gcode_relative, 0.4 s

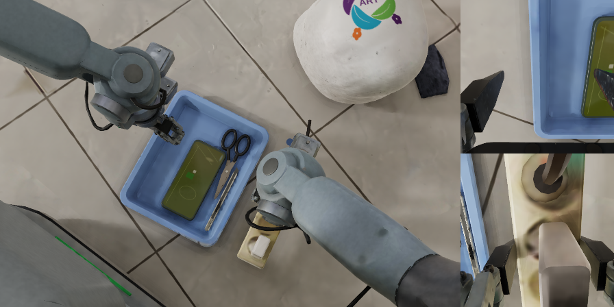R 311 -194 71, 0 -1 -100, 16 -99 1, 54. L 296 82 90, 0 0 -100, 14 -99 0, 82. Camera 157 -194 1102, 18 13 -98, 57 -82 0

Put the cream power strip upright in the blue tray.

T1 G91 G1 X-4.6 Y44.8 Z-0.6 A0.0 B0.0 C-0.1 S14.2
T2 G91 G1 X9.9 Y35.2 Z8.1 A0.0 B0.0 C0.0 S82.3
